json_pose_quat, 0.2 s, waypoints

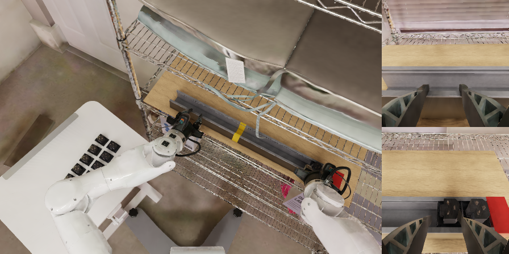R 343 -422 269, 61 -35 -71, -50 -86 -1, 39. L 579 -11 238, 80 -44 -41, -48 -88 0, 44. Camera 72 22 1206, 43 -2 -90, 0 -100 2
{"right": {"position": [0.343, -0.422, 0.269], "rotation": [0.096, 0.891, -0.243, 0.371], "gripper": 0.039}, "left": {"position": [0.579, -0.011, 0.238], "rotation": [0.136, 0.813, -0.210, 0.526], "gripper": 0.044}}

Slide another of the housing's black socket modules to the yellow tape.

{"right": {"position": [0.342, -0.425, 0.269], "rotation": [0.097, 0.891, -0.243, 0.372], "gripper": 0.038}, "left": {"position": [0.576, -0.009, 0.226], "rotation": [0.135, 0.816, -0.212, 0.521]}}
